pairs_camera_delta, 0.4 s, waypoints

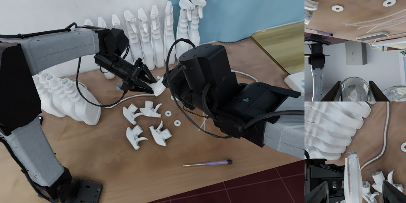R 62 -58 447, -30 -32 90, 67 60 44, 57. L 2 -45 507, 85 50 17, 40 -82 40, 30. Camera 552, -9 -52 -85

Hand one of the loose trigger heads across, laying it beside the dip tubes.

R: position x=+0 y=+2 z=+5 rotation rx=-0.5 ry=+0.3 rz=+0.3 grip=-1 | L: position x=+5 y=+2 z=-1 rotation rx=-5.5 ry=-0.6 rz=-1.6 grip=-12
